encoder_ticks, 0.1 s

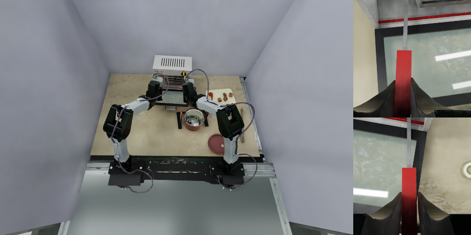R joints 33 118 83 -8 21 15, 477 -68 93, 77 7 -64, 11 -99 2, 18. L joints -22 109 70 5 -9 -6, 489 131 110, 82 -16 -55, -19 -98 0, 18. Camera -156 20 979, 47 -1 -88, 1 -100 2
2419,3387,2994,1958,2283,2221,18,1795,3293,2849,2108,1943,1976,18

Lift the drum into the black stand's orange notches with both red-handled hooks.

2414,3418,3052,1950,2287,2226,0,1796,3346,2885,2105,1944,1977,0
